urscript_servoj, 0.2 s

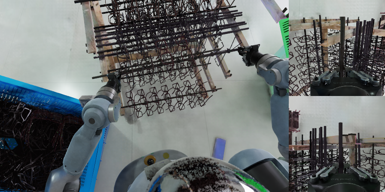R joints -78 44 77 117 142 1 68, 449 -568 709, 78 -20 -59, -59 8 -81, 13. L joints 27 -67 4 -124 -120 -33 -77, 528 4 706, 73 -38 -57, 58 -9 81, 13. Camera 122 37 1389, 35 -13 -93, -35 -94 0
servoj([-1.3651, 0.7741, 1.3427, 2.0400, 2.4858, 0.0183, 1.1879]) # right
rq_move(224) # right
servoj([0.4627, -1.1692, 0.0727, -2.1693, -2.0981, -0.5787, -1.3381]) # left
rq_move(224) # left

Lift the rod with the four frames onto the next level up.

servoj([-1.3736, 0.7892, 1.3329, 2.0366, 2.4738, 0.0099, 1.1655]) # right
rq_move(255) # right
servoj([0.4855, -1.1656, 0.0737, -2.1682, -2.0999, -0.5696, -1.3128]) # left
rq_move(255) # left
